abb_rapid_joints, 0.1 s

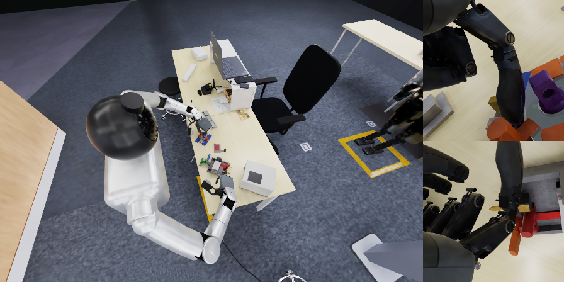R joints -42 -34 67 -82 30 26 -29, 322 -159 71, -31 13 -94, 40 92 0, 38, tips 22 90 51, 6 152 132, -22 87 78, -43 102 82, -63 120 75. L joints -34 39 -57 -67 -53 -8 -36, 373 297 24, -1 2 -100, -56 83 2, 25, tips 20 -60 63, 14 -133 135, -18 -101 59, -38 -117 63, -56 -130 67. Camera 177 -462 1081, 19 52 -83, 94 -34 0
T_ROB_R: MoveAbsJ [-42.2,-33.9,67.4,-82.3,30.2,25.8,-28.8], vmax, fine, tool0;
T_ROB_R: g_MoveTo 38.0;
T_ROB_R: Set_thumb [21.8,89.6,50.5];
T_ROB_R: Set_index [6.5,151.7,132.5];
T_ROB_R: Set_middle [-22.4,86.5,78.2];
T_ROB_R: Set_ring [-43.2,102.2,81.5];
T_ROB_R: Set_little [-62.8,119.5,75.4];
T_ROB_L: MoveAbsJ [-34.1,39.1,-56.8,-66.8,-53.2,-8.1,-35.5], vmax, fine, tool0;
T_ROB_L: g_MoveTo 24.6;
T_ROB_L: Set_thumb [20.3,-59.6,62.8];
T_ROB_L: Set_index [14.3,-133.2,135.3];
T_ROB_L: Set_middle [-18.1,-101.5,58.8];
T_ROB_L: Set_ring [-37.5,-117.3,63.5];
T_ROB_L: Set_little [-55.6,-129.6,67.2];

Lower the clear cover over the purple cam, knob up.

T_ROB_R: g_MoveTo 39.6;
T_ROB_R: Set_thumb [21.8,90.0,50.3];
T_ROB_R: Set_index [6.5,151.6,132.5];
T_ROB_R: Set_little [-62.8,119.5,75.3];
T_ROB_L: MoveAbsJ [-34.0,39.2,-56.7,-67.3,-53.1,-8.4,-35.4], vmax, fine, tool0;
T_ROB_L: g_MoveTo 33.3;
T_ROB_L: Set_index [14.4,-134.1,135.7];
